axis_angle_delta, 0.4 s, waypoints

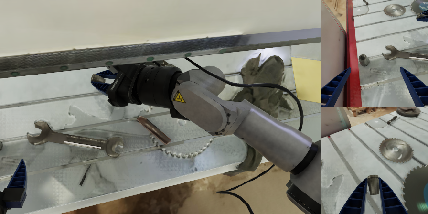R 426 8 40, 48 68 -56, 82 -57 0, 22. L 233 226 87, 79 -12 -60, -16 -99 -2, 102. Camera 120 -1 603, 34 -23 -91, -19 -97 17

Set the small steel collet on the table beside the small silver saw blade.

right position: 0.9 2.7 -0.8; rotation: -0.75 0.47 0.47 0.2; gripper: 0.0
